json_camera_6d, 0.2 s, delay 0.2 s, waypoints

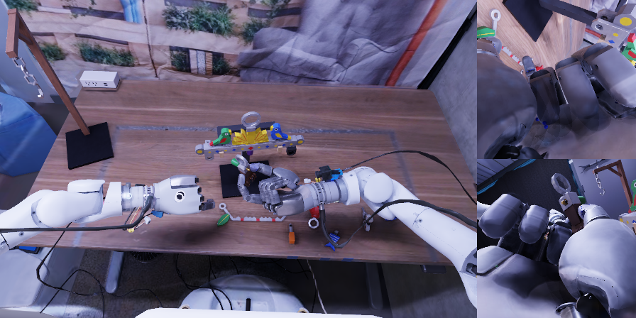R 18 29 697, -74 -65 -16, 58 -75 32, 14, tips -45 -153 236, -44 -176 237, -19 -135 143, 4 -133 146, 21 -137 140. L -100 118 821, 17 -6 98, 91 -37 -18, 34, tips -82 144 217, -81 188 217, -35 141 113, -14 141 110, 7 145 107. Camera 881, 0 -58 -81
{"right": {"position": [0.018, 0.029, 0.697], "rotation": [0.329, -0.142, -0.934, 0.583, -0.747, 0.319], "gripper": 0.014, "thumb": [-0.045, -0.153, 0.236], "index": [-0.044, -0.176, 0.237], "middle": [-0.019, -0.135, 0.143], "ring": [0.004, -0.133, 0.146], "little": [0.021, -0.137, 0.140]}, "left": {"position": [-0.100, 0.118, 0.821], "rotation": [-0.378, -0.926, 0.008, 0.910, -0.373, -0.181], "gripper": 0.034, "thumb": [-0.082, 0.144, 0.217], "index": [-0.081, 0.188, 0.217], "middle": [-0.035, 0.141, 0.113], "ring": [-0.014, 0.141, 0.110], "little": [0.007, 0.145, 0.107]}}

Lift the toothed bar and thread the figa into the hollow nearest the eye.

{"right": {"position": [0.018, 0.028, 0.697], "rotation": [0.329, -0.143, -0.933, 0.579, -0.750, 0.319], "gripper": 0.000, "thumb": [-0.046, -0.152, 0.237], "index": [-0.044, -0.175, 0.237], "middle": [-0.019, -0.135, 0.143], "ring": [0.004, -0.133, 0.146], "little": [0.021, -0.137, 0.140]}, "left": {"position": [-0.094, 0.143, 0.844], "rotation": [-0.176, -0.970, -0.165, 0.947, -0.121, -0.298], "gripper": 0.041, "thumb": [-0.082, 0.143, 0.217], "index": [-0.082, 0.189, 0.217], "middle": [-0.035, 0.141, 0.113], "ring": [-0.014, 0.141, 0.109], "little": [0.007, 0.145, 0.107]}}
